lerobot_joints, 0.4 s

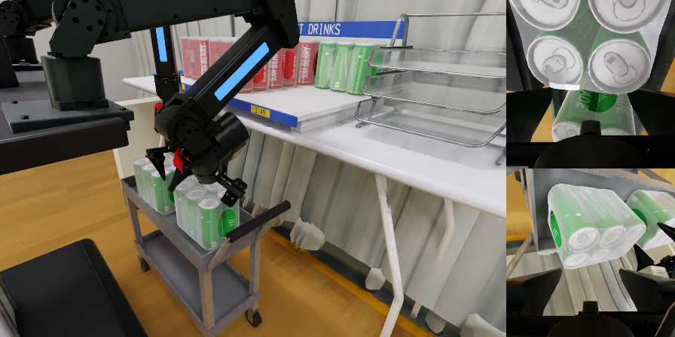R joints -8 166 27 83 -36 -9, 233 -194 -119, 48 51 -72, -31 86 40, 86. L joints -36 159 75 -1 11 50, 244 8 -177, -13 -20 -97, 99 6 -15, 86. Camera -86 -667 205, 61 65 -45, 73 -68 2
{"right_j1.pos": -8.4, "right_j2.pos": 166.3, "right_j3.pos": 27.0, "right_j4.pos": 82.6, "right_j5.pos": -36.2, "right_j6.pos": -9.1, "right_grip.pos": 100, "left_j1.pos": -36.2, "left_j2.pos": 159.4, "left_j3.pos": 74.6, "left_j4.pos": -0.8, "left_j5.pos": 10.8, "left_j6.pos": 49.8, "left_grip.pos": 100}

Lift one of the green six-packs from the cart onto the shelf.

{"right_j1.pos": -8.4, "right_j2.pos": 166.3, "right_j3.pos": 27.0, "right_j4.pos": 82.6, "right_j5.pos": -36.2, "right_j6.pos": -9.1, "right_grip.pos": 100, "left_j1.pos": -34.8, "left_j2.pos": 161.1, "left_j3.pos": 74.0, "left_j4.pos": -1.6, "left_j5.pos": 8.5, "left_j6.pos": 50.9, "left_grip.pos": 100}
